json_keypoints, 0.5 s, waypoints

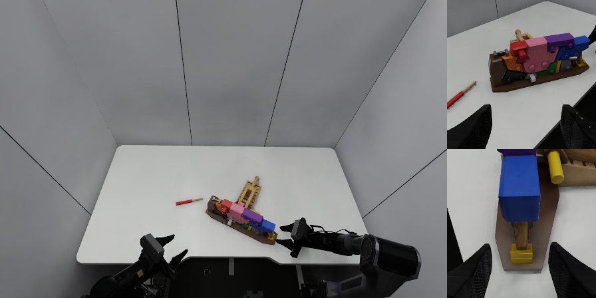R 209 -187 72, 34 72 -60, 90 -44 -2, 45. L 124 185 217, 65 -62 -44, -69 -73 0, 56. Camera -101 59 970, 63 -2 -77, 0 -100 2
{"right": {"points": [169.0, -273.7, 144.8, 180.0, -172.7, 73.0, 238.9, -201.2, 71.8]}, "left": {"points": [45.5, 259.4, 269.5, 97.6, 157.8, 216.6, 149.9, 213.0, 216.7]}}

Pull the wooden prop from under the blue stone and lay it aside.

{"right": {"points": [183.4, -245.6, 117.2, 198.1, -144.8, 47.4, 250.7, -169.7, 46.8]}, "left": {"points": [45.3, 259.5, 269.5, 97.2, 157.7, 216.5, 149.8, 213.1, 216.6]}}
